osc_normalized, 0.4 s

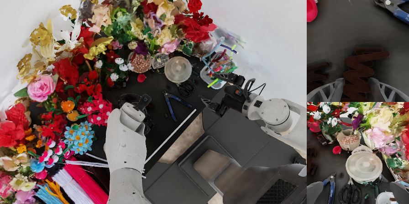R 251 -183 165, 79 15 -59, 15 -99 -5, 82. L 383 26 31, 2 -24 -97, -100 -7 0, 30. Camera 305 36 1269, 5 -5 -100, -75 -67 0

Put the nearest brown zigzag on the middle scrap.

[0.000, 0.000, 0.000, 0.000, 0.000, 0.000, -1.00, -0.001, -0.003, -0.030, 0.000, 0.000, 0.000, 0.35]
